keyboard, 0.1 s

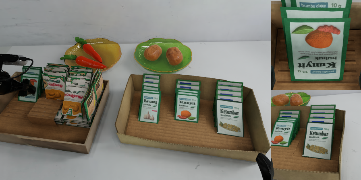R 301 390 174, -7 27 96, 100 8 6, 100. L -401 460 462, 10 82 57, 99 -2 -16, 88. Camera 530, -2 72 70, 100 2 0

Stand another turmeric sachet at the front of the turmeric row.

L> f8 w3
